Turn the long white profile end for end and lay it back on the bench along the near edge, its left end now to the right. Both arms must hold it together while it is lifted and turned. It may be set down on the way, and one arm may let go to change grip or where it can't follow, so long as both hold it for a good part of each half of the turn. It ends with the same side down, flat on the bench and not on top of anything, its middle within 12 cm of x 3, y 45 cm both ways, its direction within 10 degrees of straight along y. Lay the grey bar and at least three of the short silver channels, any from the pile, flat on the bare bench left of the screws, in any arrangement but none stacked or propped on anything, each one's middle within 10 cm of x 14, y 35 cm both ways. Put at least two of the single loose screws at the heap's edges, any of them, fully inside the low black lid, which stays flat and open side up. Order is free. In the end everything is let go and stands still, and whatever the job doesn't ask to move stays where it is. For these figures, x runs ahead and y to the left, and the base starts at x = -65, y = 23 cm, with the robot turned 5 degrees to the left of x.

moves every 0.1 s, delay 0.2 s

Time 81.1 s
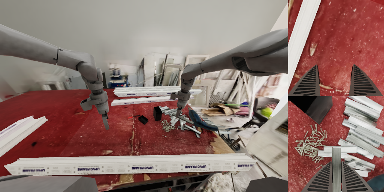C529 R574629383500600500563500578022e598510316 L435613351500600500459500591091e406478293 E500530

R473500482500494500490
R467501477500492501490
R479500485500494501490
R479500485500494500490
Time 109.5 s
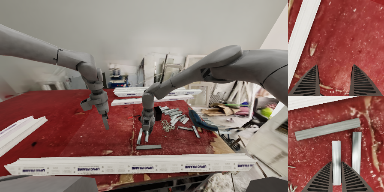C529 R507645353500600500401500517022e576520325 L435613351500600500459500591091e406478293 E500530

hold
hold
hold
hold
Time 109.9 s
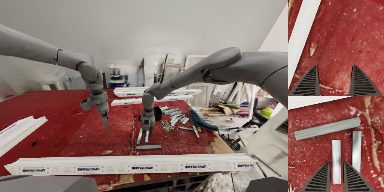C529 R507645354500600500402500517034e577520324 L435613351500600500459500591091e406478293 E500530

R502484501
R503467502500501500500
R519461509500506500500
R535465517500510500500
R540479519500511500508
R537490517500510501508
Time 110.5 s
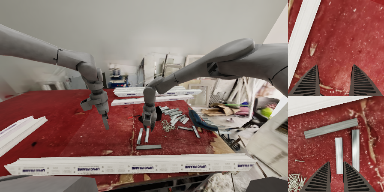C529 R511635356501600500403501522034e581515323 L435613351500600500459500591091e406478293 E500530

R535496514500510501505
R523497509500507501500
R521497509500507500505
R527498512500508500505
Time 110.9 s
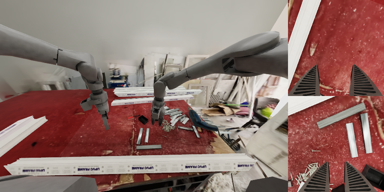C529 R526631363500600500406500535040e591512320 L435613351500600500459500591091e406478293 E500530

R535497517500510500500
R524497511500507501500
R524497510500507501510
R529498513500509500510
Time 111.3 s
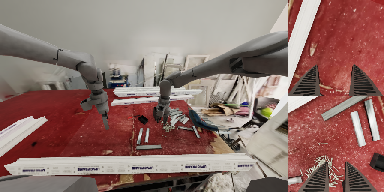C529 R536631367500600500411500545043e596513317 L435613351500600500459500591091e406478293 E500530

R534497516500510500506
R523497510500507500500
R523498512499506501500
R527498516499507501500
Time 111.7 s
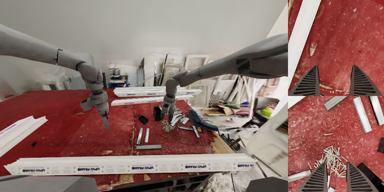C529 R547630372501600500416500554052e601513315 L435613351500600500459500591091e406478293 E500530

R531499517500508500500
R522500510500506500500
R517500510499505500500
R515501510499504501500
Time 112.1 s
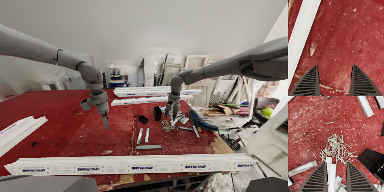C529 R557629379500600501421500561052e603515314 L435613351500600500459500591091e406478293 E500530

R512501511e496500502
R509500508500502501500e495498502
R506497509
R504497507
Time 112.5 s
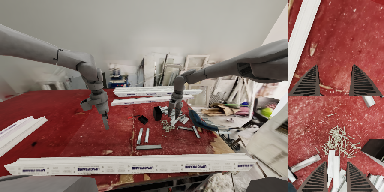C529 R564630383500600500424500565052e603516314 L435613351500600500459500591091e406478293 E500530

R504500505500501500500
R503501503
R502500502
R502500502499501501500
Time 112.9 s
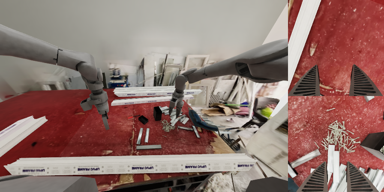C529 R566629386501600501425500566052e602516315 L435613351500600500459500591091e406478293 E500530

R502500503e495497502
Re495495502
R498497503
R497497502
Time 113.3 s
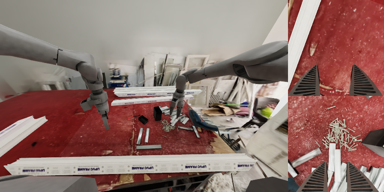C529 R568630387500600499426501567052e601517315 L435613351500600500459500591091e406478293 E500530

R499498500
R499498500
R498499500
R498499499
R498499499
R498499500
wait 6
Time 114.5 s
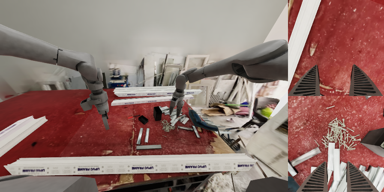C529 R567629387500600500426500567052e600517316 L435613351500600500459500591091e406478293 E500530

hold
R501514499500500500492
R501529499500500500492
R503526497500499499494
R502525497
R502527499
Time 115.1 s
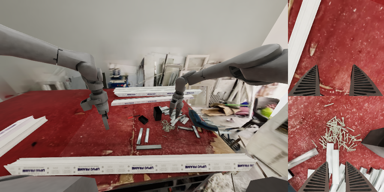C529 R567635388499600500426499567044e599519316 L435613351500600500459500591091e406478293 E500530

R503523498
R503513498
R502506499
R502504499
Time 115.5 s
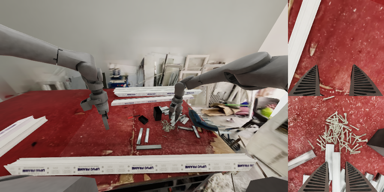C529 R567643387500600500425500566044e598523317 L435613351500600500459500591091e406478293 E500530

R501503499500500500460
R501502499500500500460
R502501499500500499475
R502501499500500499479
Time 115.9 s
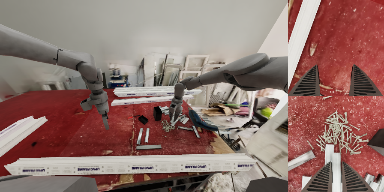C529 R567644387499600500425499567023e598524317 L435613351500600500459500591091e406478293 E500530

R502501499500500499479
R502501499500500500479
R502498499
R502495499
R501484499
R501474499
R500467500
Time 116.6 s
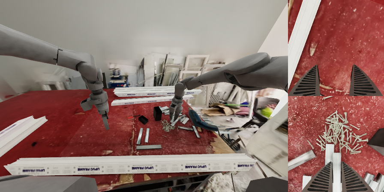C529 R568642387500600500425500567021e599523317 L435613351500600500459500591091e406478293 E500530

R500466500
R499479500
R498491500
R498498499
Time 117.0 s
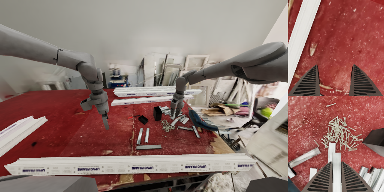C529 R568632387500600500426500567021e600517316 L435613351500600500459500591091e406478293 E500530

R499498499
R499498499
R499499499
R498499499
R498499499
R498499499
R498499499
R498499499
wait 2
R489500490500496500490
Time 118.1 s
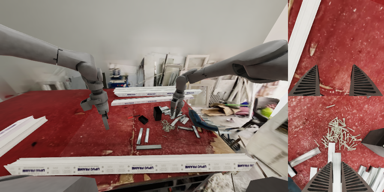C529 R568631387500600500425500567021e601516315 L435613351500600500459500591091e406478293 E500530

R478500481500493500490
R474500478500491499490
R475500478500491499490
R476501480501492499490
